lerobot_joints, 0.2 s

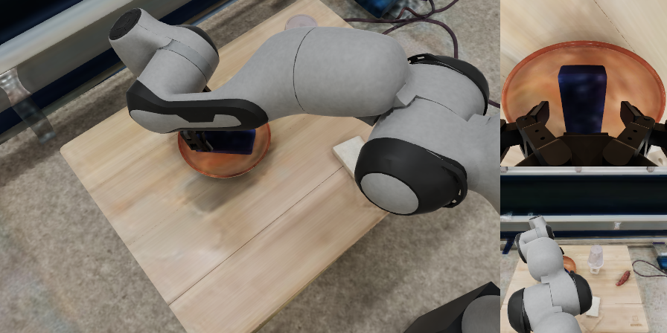R joints 14 58 5 -59 -13 99 -69, 680 162 62, -24 -24 -94, 70 -71 0, 84. Camera 213 420 890, 37 -29 -89, -64 -77 -2
{"j1.pos": 13.8, "j2.pos": 58.1, "j3.pos": 4.7, "j4.pos": -59.5, "j5.pos": -13.1, "j6.pos": 99.1, "j7.pos": -68.7, "grip.pos": 99}

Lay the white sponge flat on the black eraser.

{"j1.pos": 11.1, "j2.pos": 44.4, "j3.pos": 4.9, "j4.pos": -76.1, "j5.pos": -11.0, "j6.pos": 103.3, "j7.pos": -66.4, "grip.pos": 100}
